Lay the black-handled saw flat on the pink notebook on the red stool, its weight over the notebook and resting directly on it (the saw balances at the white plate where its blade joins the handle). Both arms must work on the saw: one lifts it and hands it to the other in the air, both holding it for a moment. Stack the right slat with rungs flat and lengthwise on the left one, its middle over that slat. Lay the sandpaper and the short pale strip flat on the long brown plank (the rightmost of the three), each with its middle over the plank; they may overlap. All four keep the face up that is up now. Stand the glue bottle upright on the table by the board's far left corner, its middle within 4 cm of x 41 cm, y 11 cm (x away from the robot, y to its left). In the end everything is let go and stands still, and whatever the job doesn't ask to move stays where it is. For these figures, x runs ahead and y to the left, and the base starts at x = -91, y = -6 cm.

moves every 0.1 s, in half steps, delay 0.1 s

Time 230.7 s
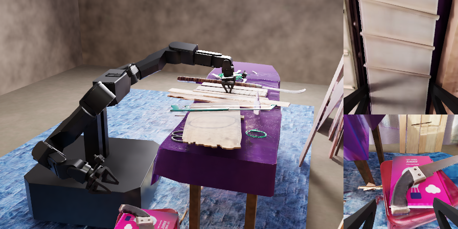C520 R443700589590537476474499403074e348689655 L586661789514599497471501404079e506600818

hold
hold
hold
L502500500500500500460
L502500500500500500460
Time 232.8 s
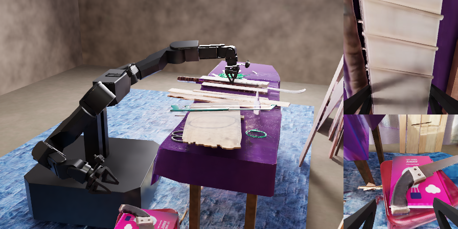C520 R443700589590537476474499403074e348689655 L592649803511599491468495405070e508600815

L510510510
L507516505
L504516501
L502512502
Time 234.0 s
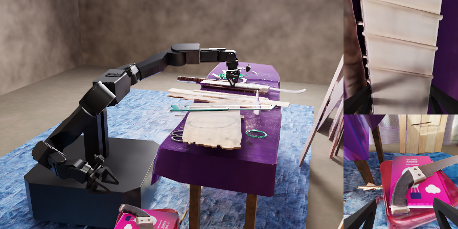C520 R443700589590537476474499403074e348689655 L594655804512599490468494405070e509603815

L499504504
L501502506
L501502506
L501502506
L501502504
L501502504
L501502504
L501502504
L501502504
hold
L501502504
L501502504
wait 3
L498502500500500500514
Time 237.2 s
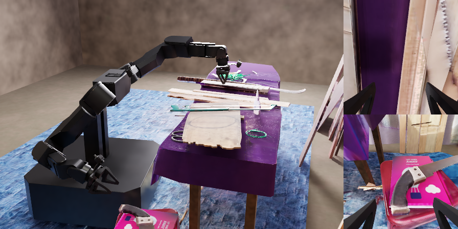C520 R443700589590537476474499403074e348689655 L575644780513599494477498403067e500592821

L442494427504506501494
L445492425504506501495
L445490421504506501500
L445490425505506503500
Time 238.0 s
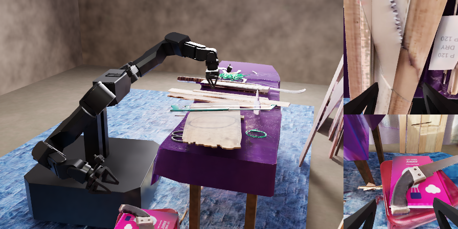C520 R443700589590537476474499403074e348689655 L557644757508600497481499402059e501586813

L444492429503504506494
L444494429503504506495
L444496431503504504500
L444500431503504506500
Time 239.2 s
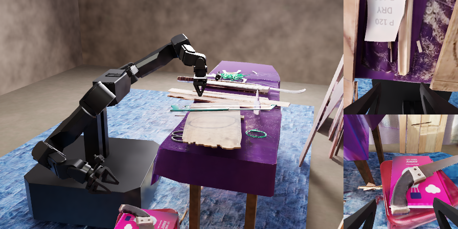C520 R443700589590537476474499403074e348689655 L538647731501600499486499401052e510586797

L486514492
L488514492e511516494
L487520494e514522497
L484524493
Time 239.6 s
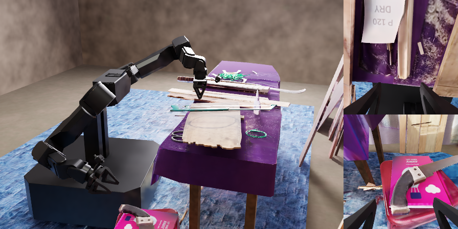C520 R443700589590537476474499403074e348689655 L538650730502600500486500401052e512589796

L485518497
L489514496
L489510496
L489506496
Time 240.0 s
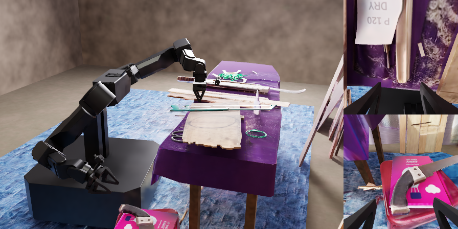C520 R443700589590537476474499403074e348689655 L537653730501600500485500401052e513591796

L489502496
L489502496
L491500498
L493500497
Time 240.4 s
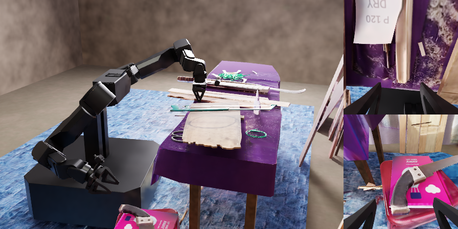C520 R443700589590537476474499403074e348689655 L537654730501600500485500401052e513592796

L493500497
L493500497
L493500497
L493500497
L493500497
L495500497
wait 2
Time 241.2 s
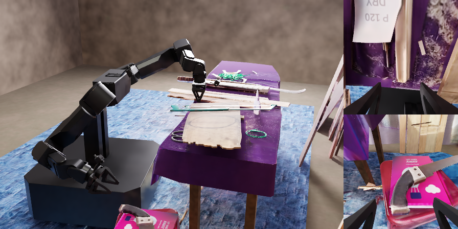C520 R443700589590537476474499403074e348689655 L536654730501600500484500401052e513592796

hold
hold
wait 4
L498518498
L496530499
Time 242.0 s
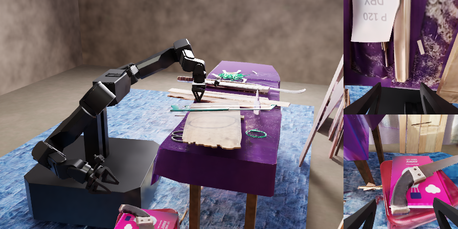C520 R443700589590537476474499403074e348689655 L536654730501600500484500401052e514592796

L493538497
L496536499
L498526498
L500520500
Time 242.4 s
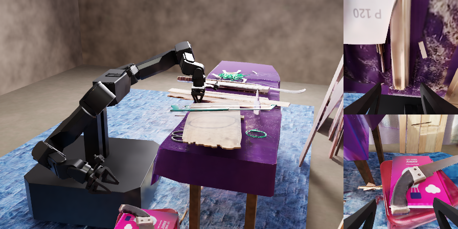C520 R443700589590537476474499403074e348689655 L535659729501600500484500401052e516596795

L500520500
L500522500
L500522502
L500518502
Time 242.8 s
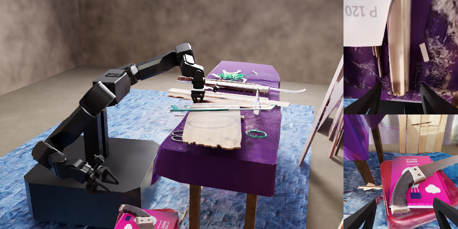C520 R443700589590537476474499403074e348689655 L535662729500600500484500401052e517598795

L502512502
L502508502
L502506502
L502506502
L502506502
L502506502
L502506502
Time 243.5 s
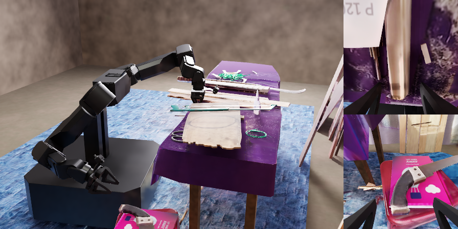C520 R443700589590537476474499403074e348689655 L535663729500600500484500401052e517599795

L502504502
hold
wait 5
L500502502500500500460
L500502502500500500460
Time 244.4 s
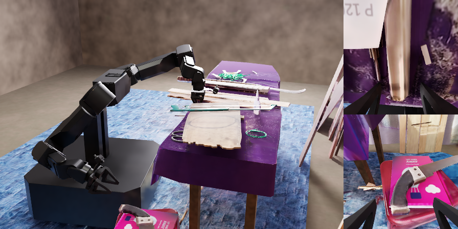C520 R443700589590537476474499403074e348689655 L535663729500600500483500401044e517599795

L500500500500500500463
L498502500500500502477
L498502500500500502478
L498502502500500500478
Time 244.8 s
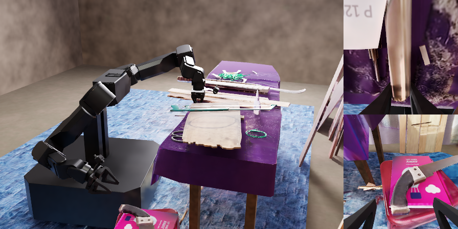C520 R443700589590537476474499403074e348689655 L535663729501600500483500401023e517600795

L498494498
L497486494
L493482483
L491478473
L489464476
L492448489
L504438509
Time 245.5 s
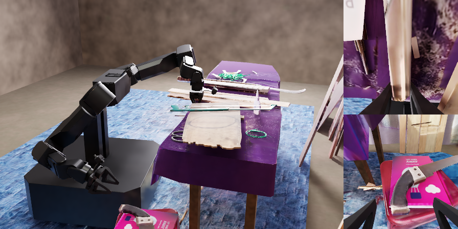C520 R443700589590537476474499403074e348689655 L532661726499600501482501402023e517598792

L508442521498500498490
L513464546498504500490
L523480569500506498490
L521490579500506498490
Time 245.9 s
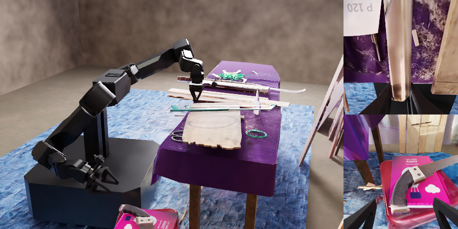C520 R443700589590537476474499403074e348689656 L533654730498600500477499403023e513592797

L516492576502508498490
L516490572502508498490
L515490570500508498490
L518490572500508498490
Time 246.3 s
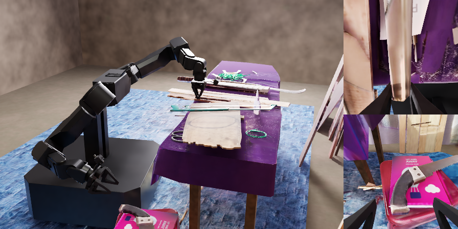C520 R443700589590537476474499403074e348689656 L537654744498600500469500405023e507591809

L515490568500506500490e456484547
L512488544e464476527
L511488537500500498490
L512496532497504496490
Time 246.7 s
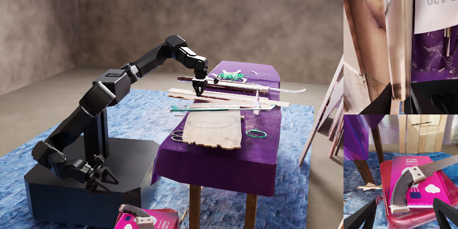C520 R443700589590537476474499403074e348689656 L538655754497600501463500407023e501590818

L513498534
L508502521e485492509
L508506509e494490499
L503502507
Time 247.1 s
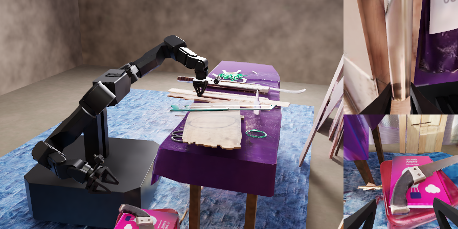C520 R443700589590537476474499403074e348689656 L540657759498600500462500408023e499591821

L505496503
L503500504
L503506504
L501508504
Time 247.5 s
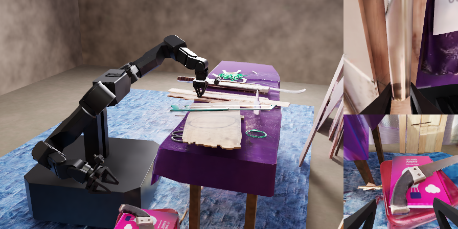C520 R443700589590537476474499403074e348689656 L540658759499600500462500408023e499591821

L501508504
L499508504
L499504504
L499500504
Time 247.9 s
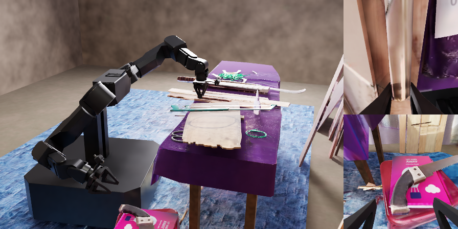C520 R443700589590537476474499403074e348689656 L541659759499600500462500407023e499591820

L499500504
L499498504
L499500504
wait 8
L500500500502500500516
L500500500502500500516
L500502500500502502514
hold
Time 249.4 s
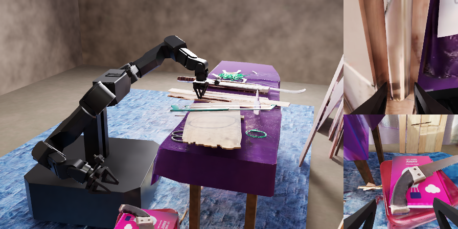C520 R443700589590537476474499403074e348689656 L540660759499600500462500407036e499591821

hold
hold
hold
L507460495
L512418490
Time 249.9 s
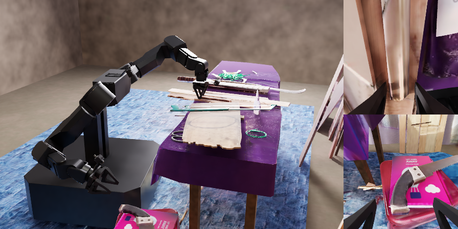C520 R443700589590537476474499403074e348689656 L540659760497600501462499408037e499591820

L536420463497494493508
L545444437496492491508
L543478427497494496512
L541492427496494499508
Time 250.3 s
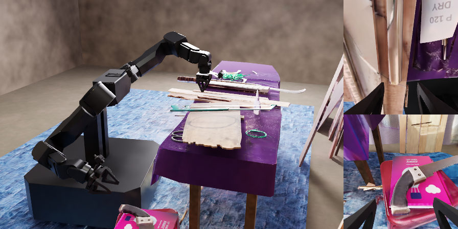C520 R443700589590537476474499403074e348689655 L545648754499600501466500406046e500585814

L542500429496492499511
L541496427496492499508
L538500428496494499511
L533506439496494499508
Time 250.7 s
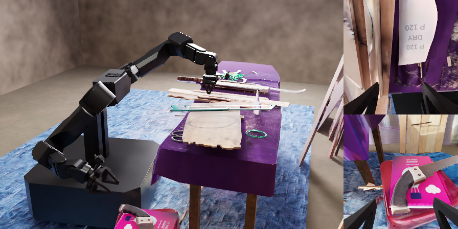C520 R443700589590537476474499403074e348689655 L552647742500600499471499404059e506585803

L523508457
L513516473
L507522480
L501528484
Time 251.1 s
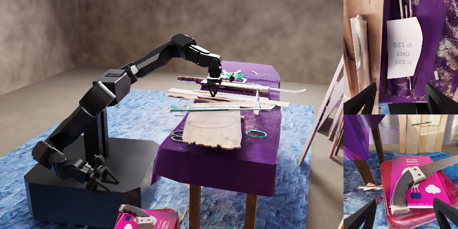C520 R443700589590537476474499403074e348689655 L557649737500600499474499404065e510586796

L499518484
L497512484
L497512484
L495518485
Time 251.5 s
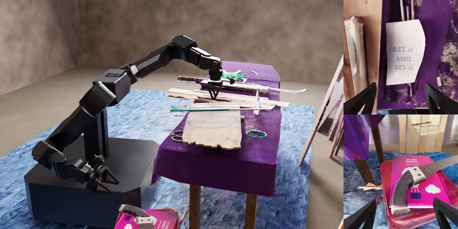C520 R443700589590537476474499403074e348689655 L557653736500600498474499403065e511588796

L495520485
L493518485
L493516485
L493510485e510518500
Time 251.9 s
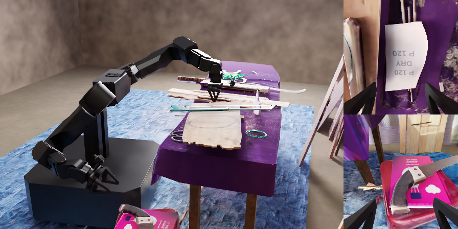C520 R443700589590537476474499403074e348689655 L558656736500600498475499403065e512590796

L494504487e508516501
L495504487
L496502489
L496502489
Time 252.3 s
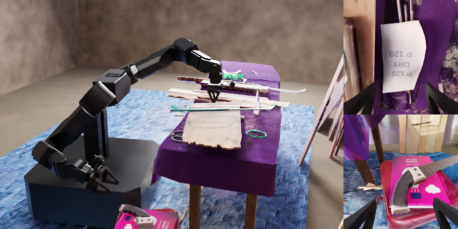C520 R443700589590537476474499403074e348689655 L557657735500600498474498403065e513591796

L496502491
L496502491
L496502489
L496502491
L496502491
L496502489
L496502489
L496502489
L496512491
L494522491498506500500
L493524495498506502500
L497520496
L502514498
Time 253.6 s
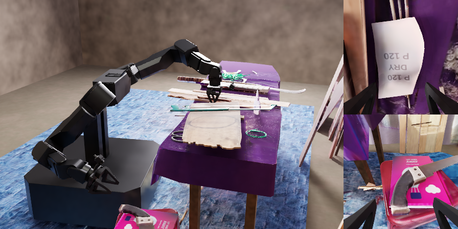C520 R443700589590537476474499403074e348689655 L556660734499600498472498404065e514593796

L500514498
L500510498500502498509
L500504498500502500509
L500502498500500500505
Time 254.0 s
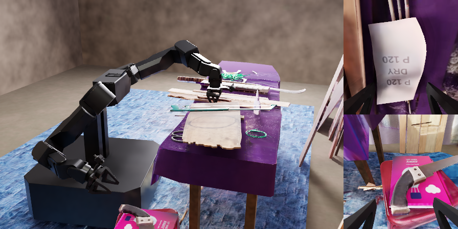C520 R443700589590537476474499403074e348689655 L556662734499600498471498404071e515594796

hold
hold
hold
L502508498
L502512498
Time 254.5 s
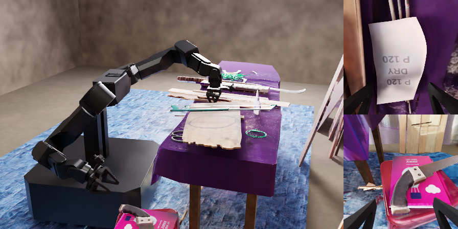C520 R443700589590537476474499403074e348689655 L556662734499600498472498404073e515594796

L500514498
L500508498
L500504498
L500504498
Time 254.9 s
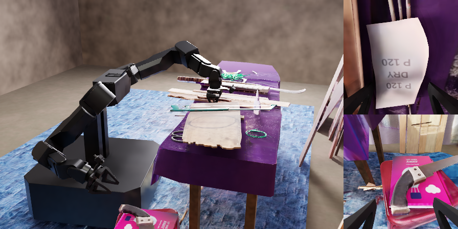C520 R443700589590537476474499403074e348689655 L557663734499600498472498404073e515595796

hold
L500504500
hold
L498504500
hold
L498504500
L498504500
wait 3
L500504500500502500460
L500504500500502500460
L498502498500502500460
L495502497500502502460
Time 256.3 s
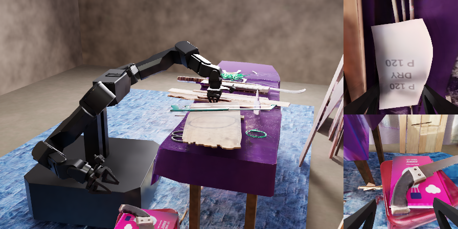C520 R443700589590537476474499403074e348689655 L557663735500600498472498404054e515595796

L495502497500502502460
L497502496500500500460
L499480494
L501462492
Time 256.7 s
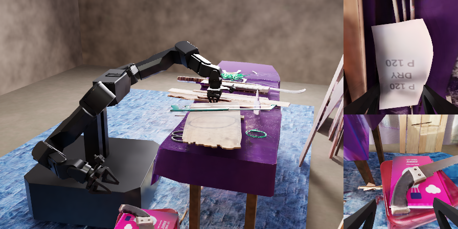C520 R443700589590537476475499403074e348689655 L557663735500600498472498404054e515595796

L508442490
L512432488
L518422488499500494490
L519426490
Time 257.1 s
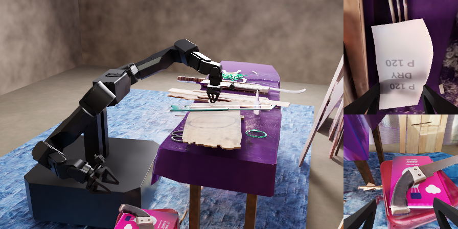C520 R443700589590537476474499403074e348689655 L556657734497600499471498404054e514593795

L537440493499498494490
L552452496499500494490
L570470505501500494490
L577484510503500493490
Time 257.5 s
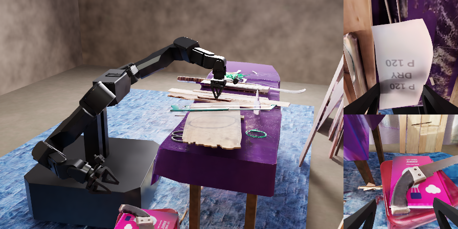C520 R443700589590537476474499403074e348689655 L562650733497600498467497406053e513589792

L579490512503498495490e508498456
L577500512504498497490e513504451
L577500512504498497490
L577498512502498498490
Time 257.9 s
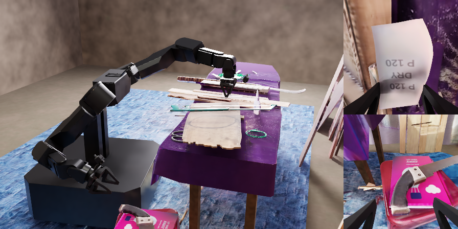C520 R443700589590537476474499403074e348689655 L576649735500600500463500407053e516590784

L574502513501498496490
L565502512501498496490
L540498509
L525500505501494496490
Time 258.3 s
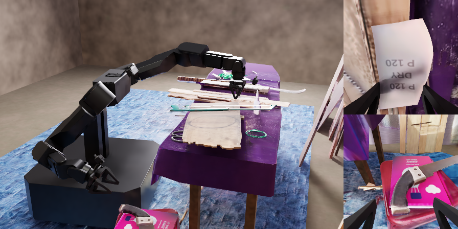C520 R443700589590537476474499403074e348689655 L587652737500600502460502408053e519595777

L517508503
L512520500
L508520499
L504510497
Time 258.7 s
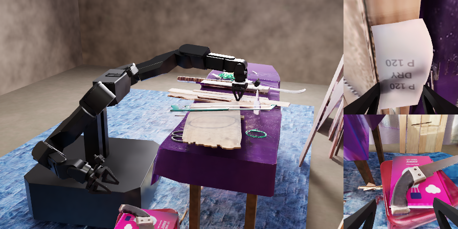C520 R443700589590537476474499403074e348689655 L590656737500600501462501408053e520597775

L504498497
L504498499
L502504500
L502510500
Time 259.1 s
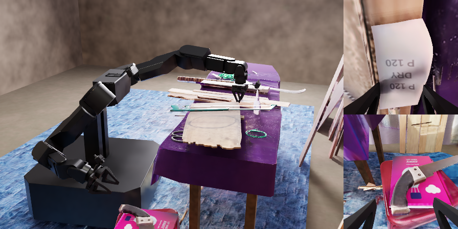C520 R443700589590537476474499403074e348689655 L590658737501600501462501407053e521598775

L500510500
L502506500
hold
L502494502
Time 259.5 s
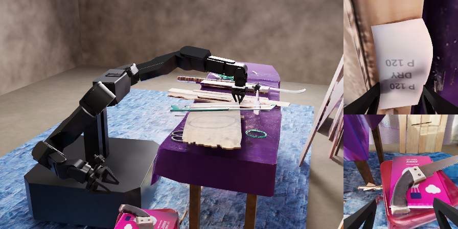C520 R443700589590537476474499403074e348689655 L590660737501600501462502408053e521599774

L502494502
L502494500
L502494500
L502494500
L502494502
L503494504
L503494504
L502496502
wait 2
L502498502500498500514
L502498502500498500512
L500500500500500500511
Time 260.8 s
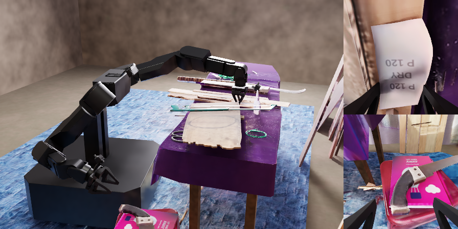C520 R443700589590537476474499403074e348689655 L590660737501600502462502408058e521599774

hold
hold
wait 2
L500460502492500489500
L497422505486500480500
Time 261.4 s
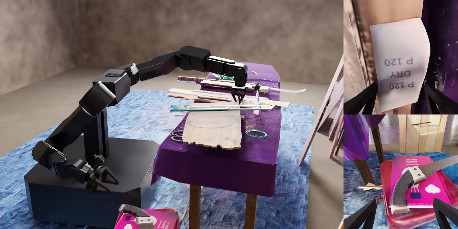C520 R443700589590537476474499403074e348689655 L590660737502600502462502407064e520598776

L477400527486498480500
L465396539488496482500
L452418546492498487500
L449432544493500487500
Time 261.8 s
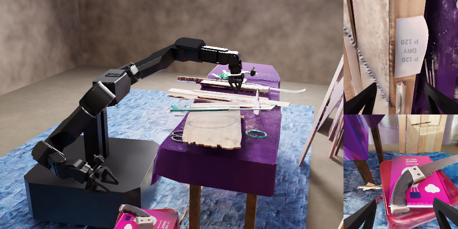C520 R443700589590537476474499403074e348689656 L587644744515599496467501406064e514589788

L447432545493500487500
L448426547493500485500
L450424546493498485500
L450424546493498485500
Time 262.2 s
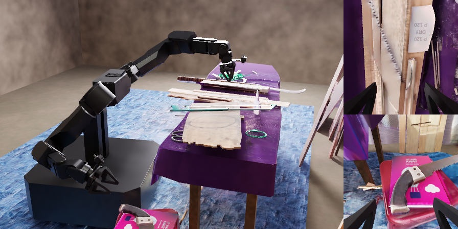C520 R443700589590537476474499403074e348689656 L578631754524597493470501405064e504582803

L468452524496500491500
L485480505
L495498493
L495500493
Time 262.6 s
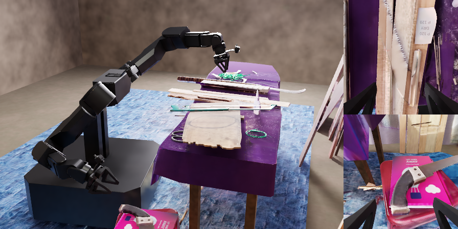C520 R443700589590537476474499403074e348689655 L574622761530595491472500404064e497579812

L497498492
L497498492
L497498494
L497498492
L497498494
L497498492
L497498492
L497498492
L497498492
L497498494
L497498494
L499498496
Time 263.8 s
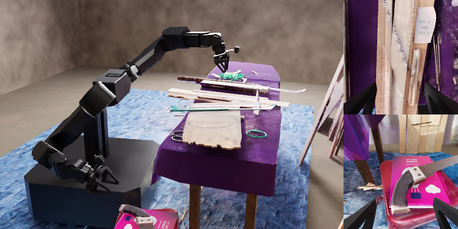C520 R443700589590537476474499403074e348689655 L573622760530595491472500404064e497579812

L499500496
L499498496
L499500496
L499500496
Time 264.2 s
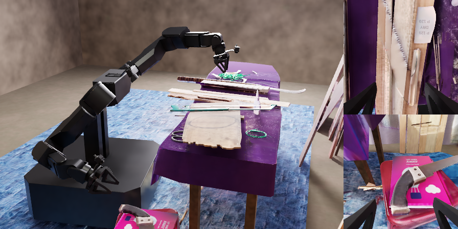C520 R443700589590537476474499403074e348689655 L573622760530595491472500404064e497579812

L499500496
L499498496
L499498496
hold
